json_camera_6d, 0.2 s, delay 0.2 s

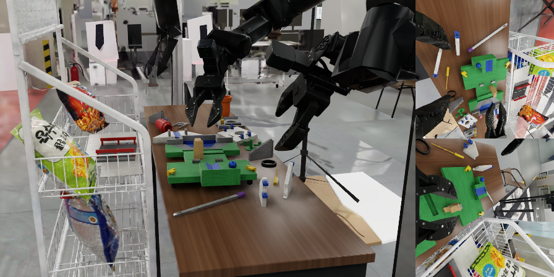R -20 -40 1203, -20 77 -61, -96 -4 26, 41. L 146 -7 984, -42 60 69, 10 -72 69, 92. Camera 438, 0 -96 -29
{"right": {"position": [-0.020, -0.040, 1.203], "rotation": [-0.175, -0.637, -0.750, -0.964, -0.043, 0.262], "gripper": 0.041}, "left": {"position": [0.146, -0.007, 0.984], "rotation": [-0.903, -0.357, -0.240, 0.102, -0.720, 0.687], "gripper": 0.092}}

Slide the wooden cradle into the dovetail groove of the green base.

{"right": {"position": [-0.028, -0.037, 1.212], "rotation": [-0.012, -0.698, -0.716, -1.000, 0.016, 0.001], "gripper": 0.040}, "left": {"position": [0.146, -0.007, 0.984], "rotation": [-0.903, -0.358, -0.240, 0.102, -0.719, 0.687], "gripper": 0.092}}
